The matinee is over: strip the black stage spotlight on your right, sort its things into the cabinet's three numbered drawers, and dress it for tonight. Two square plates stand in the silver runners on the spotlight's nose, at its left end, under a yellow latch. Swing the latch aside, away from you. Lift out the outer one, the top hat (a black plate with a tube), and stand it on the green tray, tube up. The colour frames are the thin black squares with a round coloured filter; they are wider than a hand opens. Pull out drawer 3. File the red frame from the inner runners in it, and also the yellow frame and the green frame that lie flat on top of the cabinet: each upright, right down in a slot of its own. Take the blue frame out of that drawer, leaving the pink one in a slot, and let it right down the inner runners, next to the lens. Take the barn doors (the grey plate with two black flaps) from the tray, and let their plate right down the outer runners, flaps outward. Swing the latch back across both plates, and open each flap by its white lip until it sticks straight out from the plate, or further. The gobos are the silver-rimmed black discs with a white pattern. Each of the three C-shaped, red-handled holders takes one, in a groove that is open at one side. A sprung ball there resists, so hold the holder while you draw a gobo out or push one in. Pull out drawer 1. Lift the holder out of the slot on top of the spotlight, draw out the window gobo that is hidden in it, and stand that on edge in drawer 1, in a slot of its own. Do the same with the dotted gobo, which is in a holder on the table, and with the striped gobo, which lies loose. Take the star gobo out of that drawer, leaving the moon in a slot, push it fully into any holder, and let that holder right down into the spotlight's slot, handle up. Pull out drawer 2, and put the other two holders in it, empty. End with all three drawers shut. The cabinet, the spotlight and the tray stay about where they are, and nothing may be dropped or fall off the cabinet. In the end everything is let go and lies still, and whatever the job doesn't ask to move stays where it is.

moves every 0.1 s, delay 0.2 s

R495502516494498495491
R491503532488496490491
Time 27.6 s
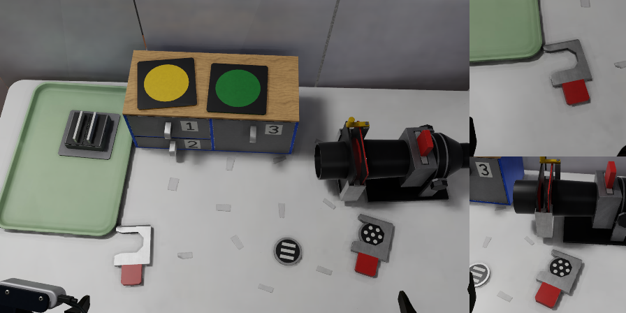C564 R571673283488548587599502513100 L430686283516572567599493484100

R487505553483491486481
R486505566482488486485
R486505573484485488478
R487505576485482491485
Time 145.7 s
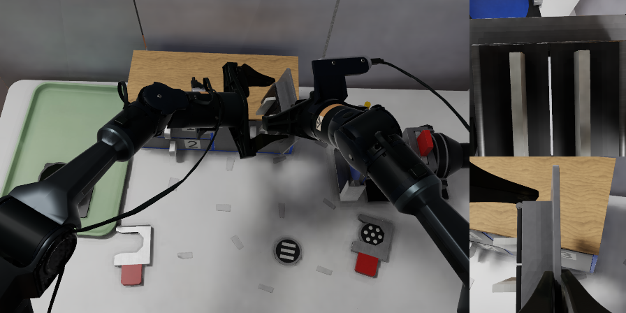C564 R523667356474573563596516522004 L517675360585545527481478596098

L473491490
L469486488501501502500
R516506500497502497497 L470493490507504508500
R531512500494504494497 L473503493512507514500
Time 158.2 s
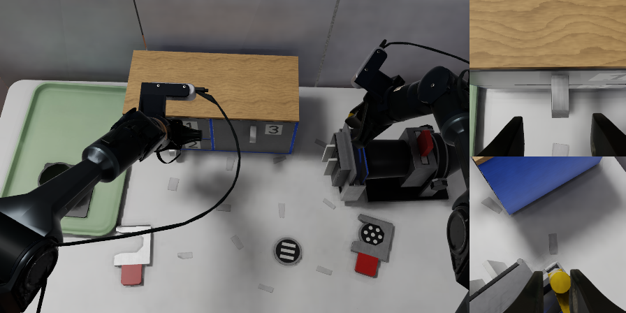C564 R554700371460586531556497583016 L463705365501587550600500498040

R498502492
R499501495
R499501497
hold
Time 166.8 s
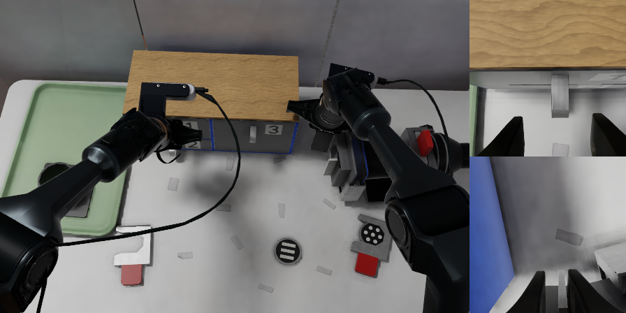C564 R543713375502596527597505477013 L463705365501587550600500498040

R502470497500499498500
R498481494499505500500
R495490491499510502500
R494495484498524506500
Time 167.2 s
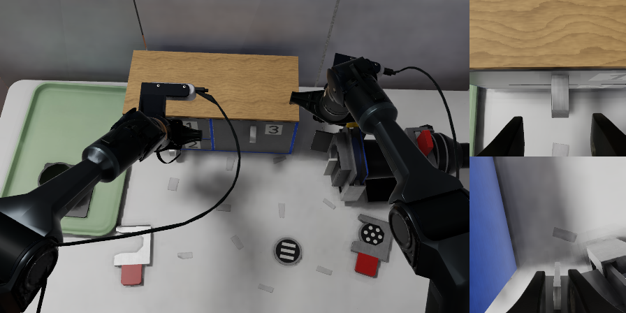C564 R544705374502596526597504476013 L463705365501587550600500498040

R493497476497534509500
R497501470496542511506
R501504468495545511506
R502505467495547512507
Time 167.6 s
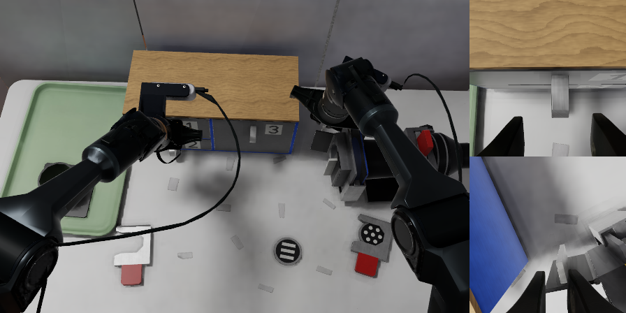C564 R543704369502597524583511446015 L463705365501587550600500498040

R501504468496548512500
R500505470496547512500
R501508472497546512500
R501509479497536509500
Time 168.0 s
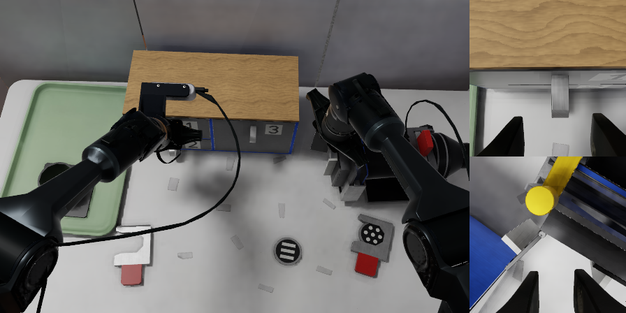C564 R544705358502598518541515410021 L463705365501587550600500498040

R501508485498527506500
R499505492499515503500
R499502495500507502500
R499501497
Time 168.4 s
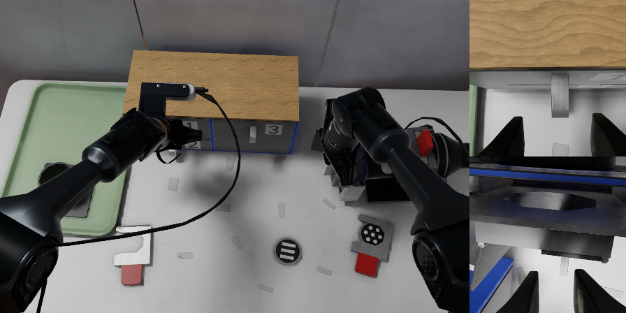C564 R545707353501599516506516401021 L463705365501587550600500498040

R499500497
R498500497
R498501497
R499501497
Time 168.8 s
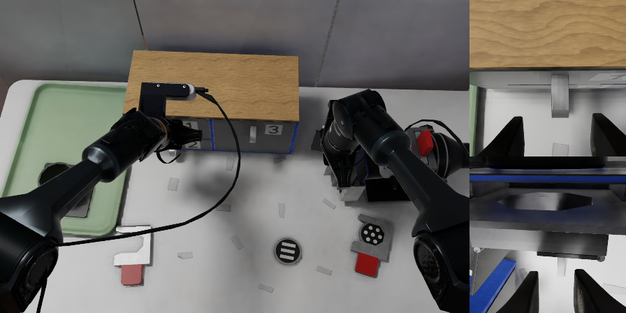C564 R545707353500599516504516401021 L463705365501587550600500498040

R500501498
hold
hold
hold
R499506501
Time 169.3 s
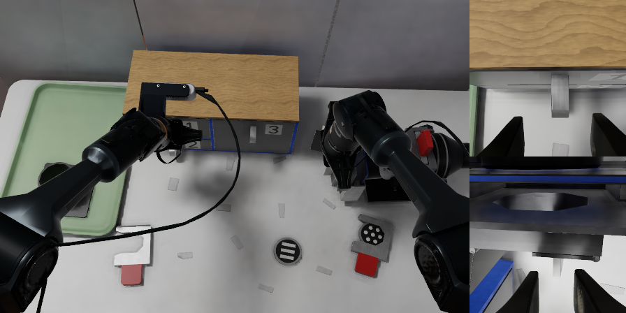C564 R545708352500599516504516401021 L463705365501587550600500498040

R498513501
R498515502
R498516502
R499513501
R499509501
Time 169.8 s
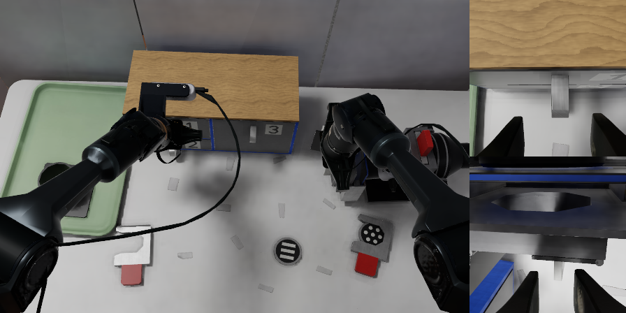C564 R544710353500599517504517402021 L463705365501587550600500498040

R499506500
R500506500
R500505500
R500505500
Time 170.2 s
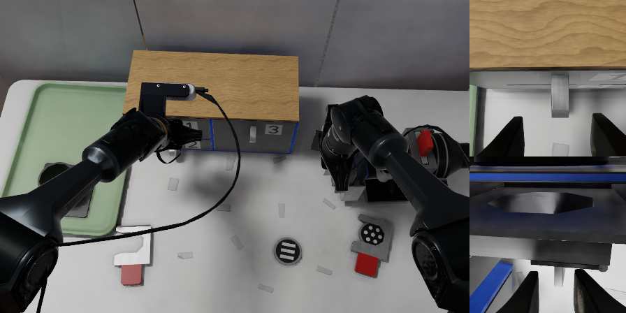C564 R544711353500599517504517401021 L463705365501587550600500498040

R500504500499499499479
R500503500499499499479
R500501500500499500491
R500500501500500500494
R500500501500500500494
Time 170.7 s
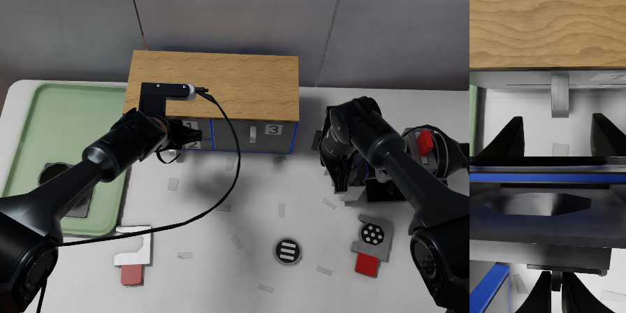C564 R544712353500599516504516401007 L463705365501587550600500498040

R500500501500500500494
R498501498500489498494
R496501496499479496494
R495501493499466493494
R494500491499458492494
R495500489499453492494
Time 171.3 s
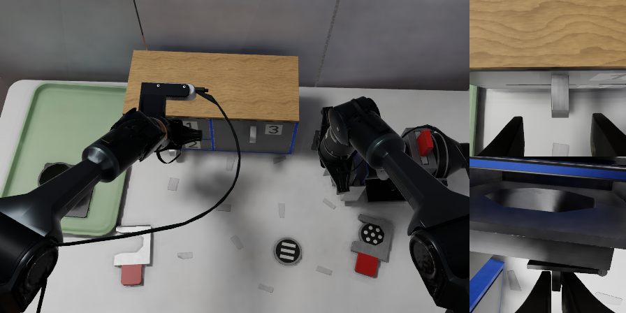C564 R543712352500599515521514403007 L463705365501587550600500498040

R496500488499451491494
R498500487499451491494
R500500487499452492495
R502500487499452492495
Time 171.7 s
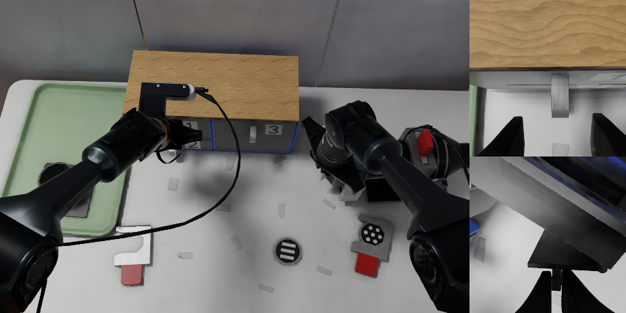C564 R542712349501599513566509426006 L463705365501587550600500498040

R504500487499452492495
R505500488499452493495
R507500488499452493495
R509500490499453493495
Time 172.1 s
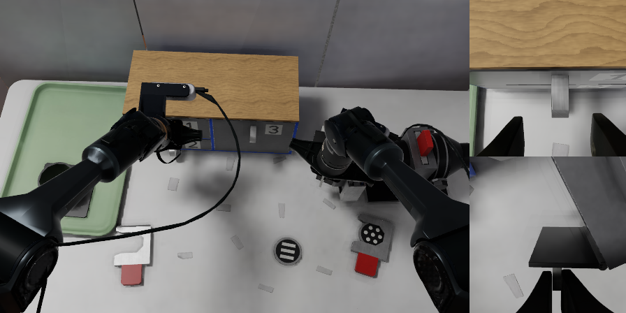C564 R542712345501599511595502469005 L463705365501587550600500498040

R509500491499454494495
R508500493499463495496
R506500495499472497496
R504500497500484499496
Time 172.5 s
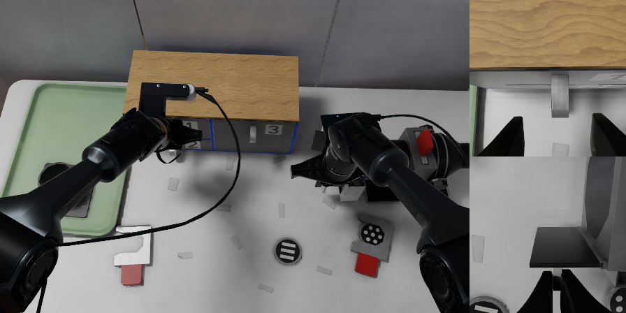C564 R544712342502599510598496519005 L463705365501587550600500498040

R502500498500491499496
R501500499500496500496
hold
hold
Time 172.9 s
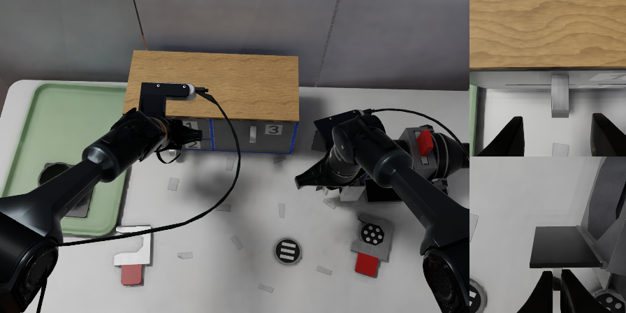C564 R545712341502600510595495530005 L463705365501587550600500498040

hold
R501500499501498500514 L501506503
R501500500501499500508 L502511506
R501500500500500500505 L502517510
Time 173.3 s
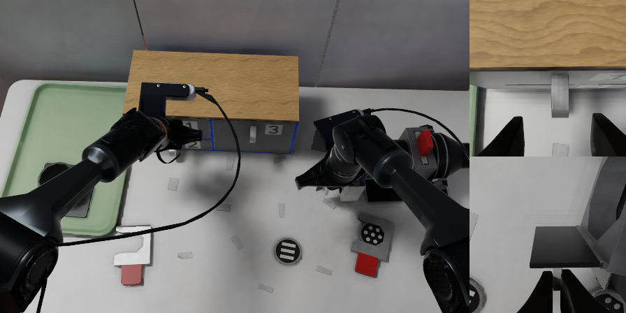C564 R545712341502600510595495532007 L463706365501587550600500498040

R500498501 L502519513
R500485501 L500514513
R499473502500502500500 L499509511
R499469502 L498503509
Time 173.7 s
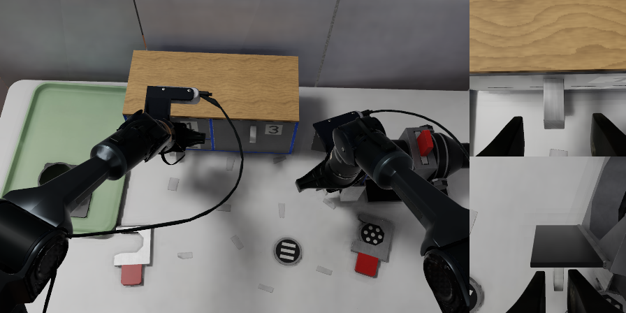C564 R545713341501599510594495533013 L465712367501588548600501496040

R499471501 L498500507503499499500
R506476502503503502500 L498499505
R512477504505504503500 L497499504
R534476510510507505504 L497500502
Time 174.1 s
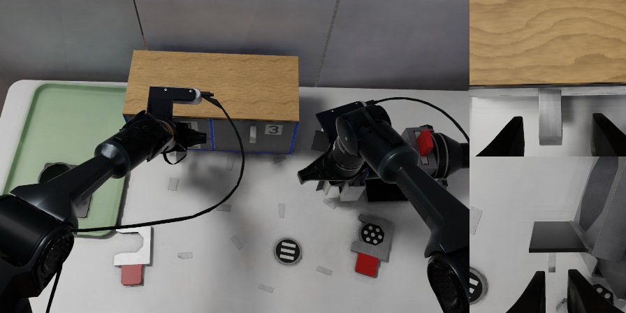C564 R545705342502599510595495532013 L465713368501587549600500497040

R554476515513509506500 L496501502
R570479518517511507506 L497501501500500500460
R575482520519512506505 L497501500500500500460
R575485521521512505507 L499501499500500500475
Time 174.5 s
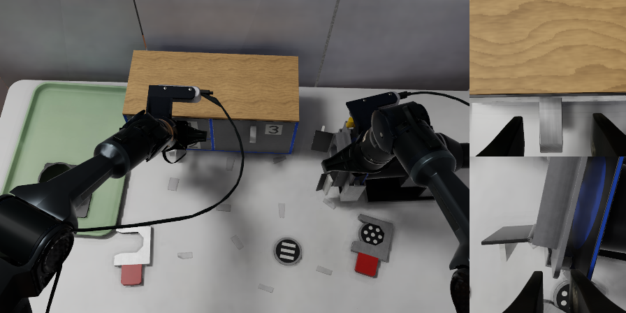C564 R561698346498597523597497523018 L464713369502586551600500497025

R573488522521513504505 L500501499500500500489
R556494520517510503500 L501500499500500500489
R540498518513508502500 L501501499500500500489
R520499512508504502500 L500501489
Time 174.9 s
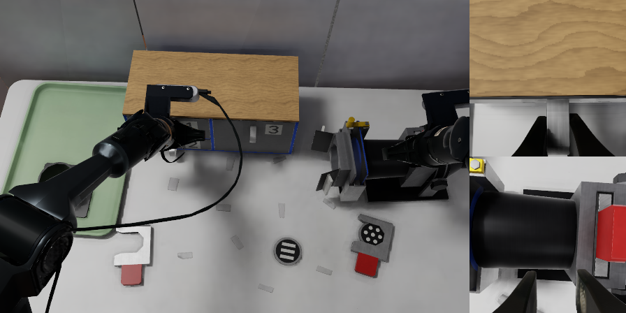C564 R586695352499590543600498508024 L464713369501586550600500497012

R508501506504502501500 L499502479
R502502502 L499502467
R501503501 L499503460
R501502501 L499503456499500500490
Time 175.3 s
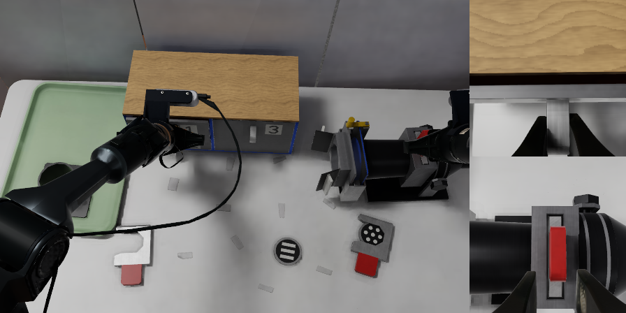C564 R590694354499587549600498505024 L464713364502586551600500497012

R501502502 L498503455
L498503455
L498503455
L498503456498500500490
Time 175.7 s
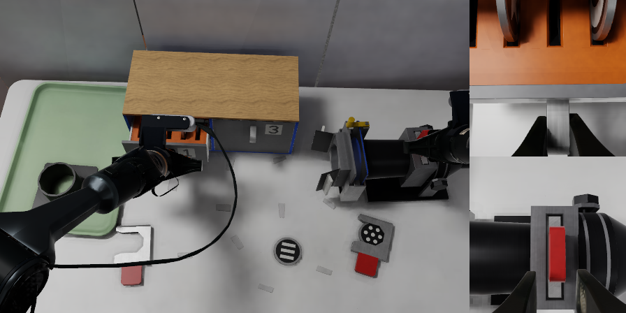C564 R590694354499587549600498505024 L463713350502586551600500497012

L498503457
L499503466
L499503474
L499502485
